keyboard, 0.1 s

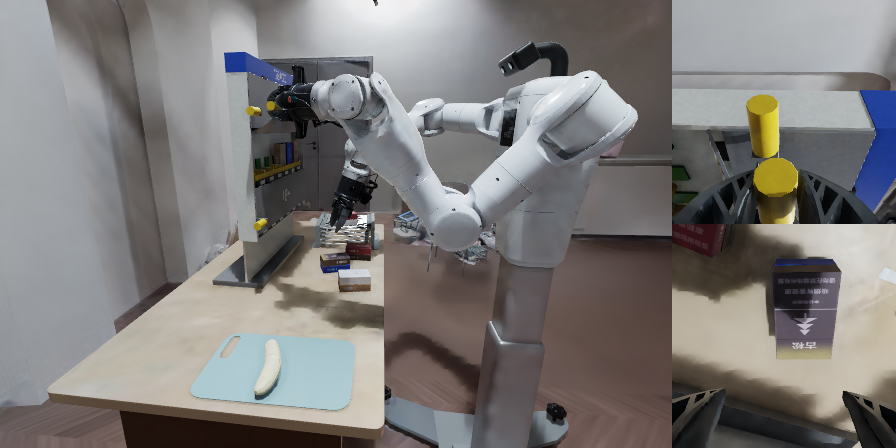R -7 297 1071, -35 94 -6, 21 2 -98, 66. L -147 -50 851, -77 0 64, 0 -100 0, 20. Camera 447, 0 27 96, 100 0 0

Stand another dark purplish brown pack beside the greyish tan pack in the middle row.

R> d2 f7 s2 l2 L> x4
